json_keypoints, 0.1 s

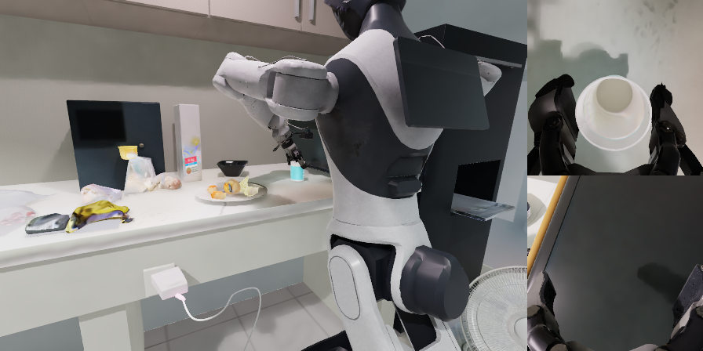R 459 -348 407, 79 20 -58, 25 -97 0, 120. L 434 -62 69, -6 -56 -83, -99 10 0, 70. Camera -527 583 279, 88 -42 -22, -43 -90 0
{"right": {"points": [364.7, -372.9, 477.1, 441.7, -280.6, 407.2, 476.5, -416.4, 406.9]}, "left": {"points": [440.4, 4.8, 168.6, 388.8, -57.2, 68.9, 478.2, -66.6, 69.1]}}

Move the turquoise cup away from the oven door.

{"left": {"points": [438.5, 5.0, 175.9, 389.1, -57.2, 76.4, 474.0, -66.1, 76.4]}}
